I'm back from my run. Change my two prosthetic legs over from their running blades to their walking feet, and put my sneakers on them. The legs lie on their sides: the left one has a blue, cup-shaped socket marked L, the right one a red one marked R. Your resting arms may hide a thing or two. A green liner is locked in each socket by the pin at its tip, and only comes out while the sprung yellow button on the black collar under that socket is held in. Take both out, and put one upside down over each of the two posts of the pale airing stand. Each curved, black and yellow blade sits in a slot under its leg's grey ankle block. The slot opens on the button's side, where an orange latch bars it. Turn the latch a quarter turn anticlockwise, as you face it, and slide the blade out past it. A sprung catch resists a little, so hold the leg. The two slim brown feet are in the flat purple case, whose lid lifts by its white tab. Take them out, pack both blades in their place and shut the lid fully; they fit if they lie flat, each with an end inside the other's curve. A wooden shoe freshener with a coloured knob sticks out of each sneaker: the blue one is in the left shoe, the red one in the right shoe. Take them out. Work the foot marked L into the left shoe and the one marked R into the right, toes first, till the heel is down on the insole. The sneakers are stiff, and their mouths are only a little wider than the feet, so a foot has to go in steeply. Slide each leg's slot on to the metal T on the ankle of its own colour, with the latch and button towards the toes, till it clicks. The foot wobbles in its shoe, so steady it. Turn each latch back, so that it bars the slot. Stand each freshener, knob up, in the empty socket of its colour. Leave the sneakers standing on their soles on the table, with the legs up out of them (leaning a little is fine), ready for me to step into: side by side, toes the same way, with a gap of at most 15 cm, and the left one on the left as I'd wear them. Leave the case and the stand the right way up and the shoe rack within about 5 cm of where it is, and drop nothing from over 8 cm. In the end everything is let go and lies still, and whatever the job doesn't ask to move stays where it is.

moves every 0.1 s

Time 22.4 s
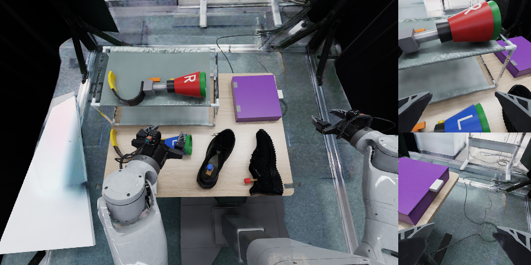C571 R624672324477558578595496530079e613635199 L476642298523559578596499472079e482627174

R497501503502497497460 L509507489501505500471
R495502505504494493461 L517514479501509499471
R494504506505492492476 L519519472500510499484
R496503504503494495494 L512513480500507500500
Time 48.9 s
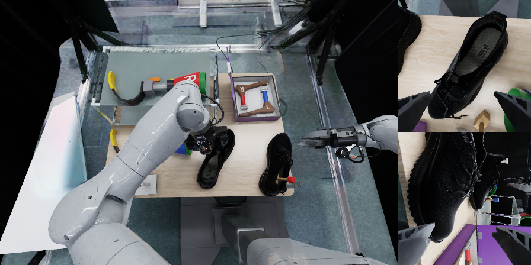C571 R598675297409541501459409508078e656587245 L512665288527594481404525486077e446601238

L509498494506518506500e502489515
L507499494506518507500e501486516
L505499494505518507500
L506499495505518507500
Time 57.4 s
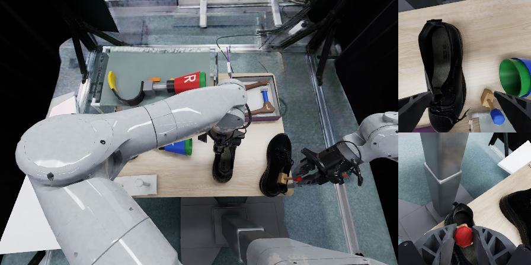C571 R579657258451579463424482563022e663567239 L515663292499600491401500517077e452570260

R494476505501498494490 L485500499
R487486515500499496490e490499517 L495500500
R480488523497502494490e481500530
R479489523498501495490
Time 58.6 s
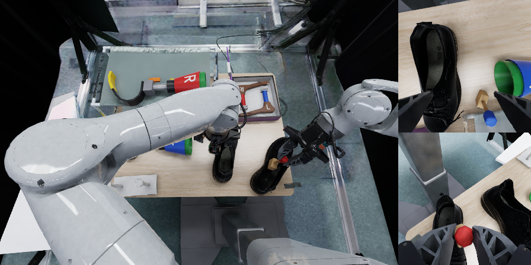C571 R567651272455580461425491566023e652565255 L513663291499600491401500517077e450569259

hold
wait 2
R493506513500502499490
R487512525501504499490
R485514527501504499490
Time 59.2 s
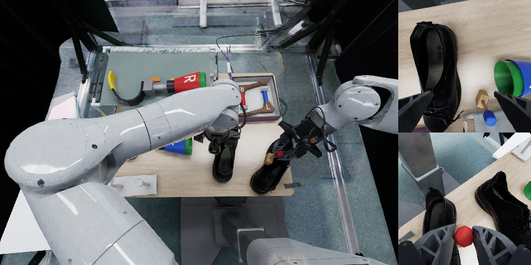C571 R564655279455581463428491568023e648567259 L513663291499600491401500517077e450569259

R486514526501504498490
R485515529501504498490
R485514527501504498490
R485514527501504498490
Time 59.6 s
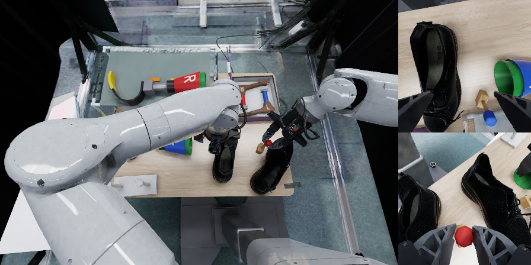C571 R558660290455583467431492572023e640570265 L513663291499600491401500517077e450569259

R484515528501505499490e479517512
R485514527501505499490e480517509
R491518516500503499490
R495520508
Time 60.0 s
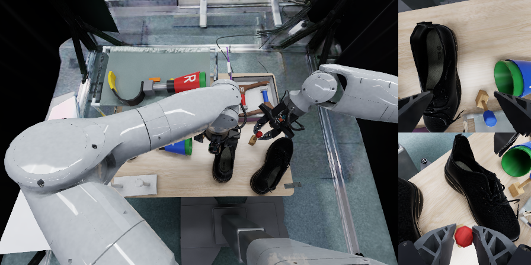C571 R554667299455584470435492576023e633575269 L513663291499600491401500517077e450569259

R497519504
R498515503
R498512503
R499510501
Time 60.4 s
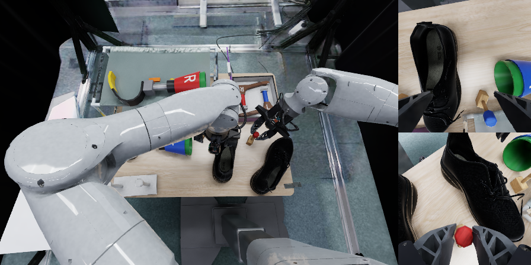C571 R553672301455584470435492576023e629579270 L513663291499600491401500517077e450569259

R499509500
R500508499
R500507499
R500507500
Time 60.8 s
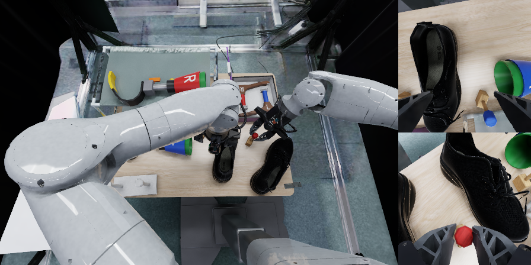C571 R553675300455584470435492576023e628580270 L513663291499600491401500517077e450569259

R499507500
R499505500500501500520
R500502499500501500520
R500500500500500500515
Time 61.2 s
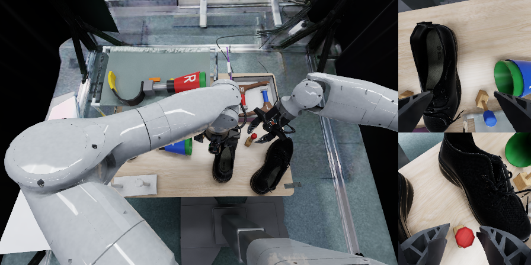C571 R552677300455584471436492576040e628581270 L513663291499600491401500517077e450569259

R501500500
hold
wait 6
R508480505
R517460510
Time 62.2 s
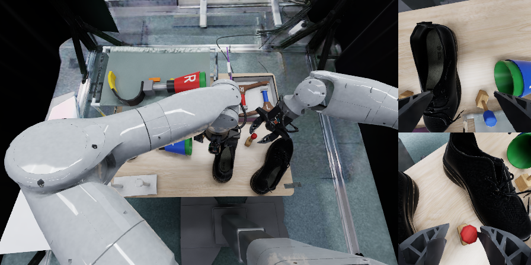C571 R555672300456584469435493576041e630579270 L513663291499600491401500517077e450569259

R522466502502497498500
R523483486502494497500
R523492477501493497500
R523496476501493496500
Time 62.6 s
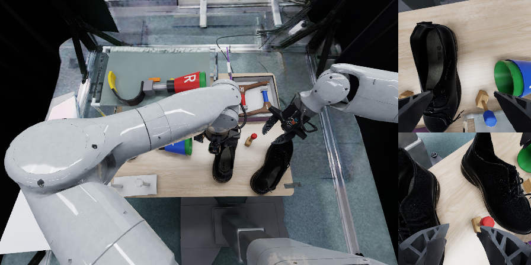C571 R565665295462587468429495570041e638573266 L513663291499600491401500517077e450569259

R522499473501492496500e520499487
R521501474501493497500e519501486
R512500482500496499500
R510500485500496498537
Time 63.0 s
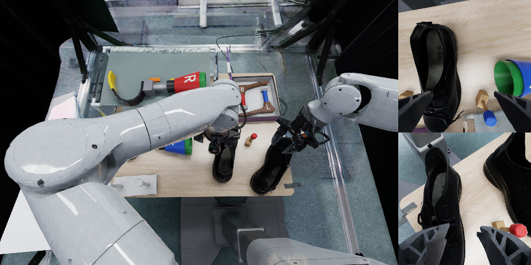C571 R572666286469589466423497563048e645572262 L513663291499600491401500517077e450569259

R510500486501496498537
R510500487501497498522
R508500490501497499500
R507500492500497499500
